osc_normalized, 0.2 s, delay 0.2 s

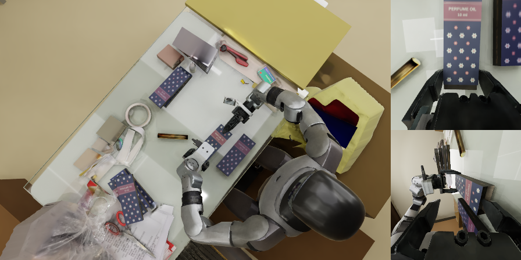R 251 -68 52, 9 96 -26, -4 -26 -96, 78. L 264 65 16, -4 -41 -91, -100 9 1, 61. Camera 239 115 1131, 9 -10 -99, -78 -63 -1

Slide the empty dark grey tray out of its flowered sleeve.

[0.008, 0.033, -0.002, 0.000, 0.000, 0.000, -0.95, 0.000, 0.000, 0.000, -0.001, -0.003, -0.004, -0.41]
